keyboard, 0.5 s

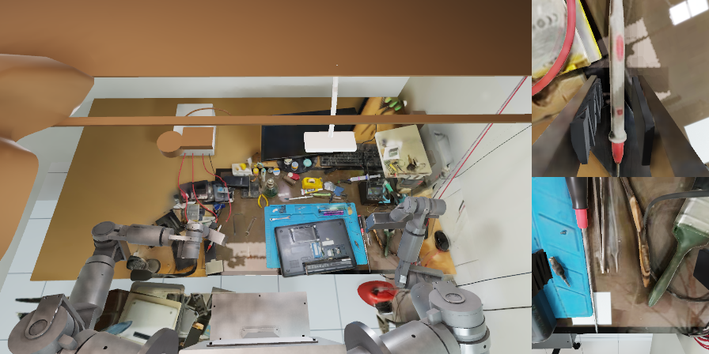R 529 1179 357, 2 100 -1, 100 -2 4, 96. L -214 1244 341, 7 99 16, 92 0 -39, 20. Camera 1269, 2 89 46, 100 -2 0

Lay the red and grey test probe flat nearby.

L> f8 x2
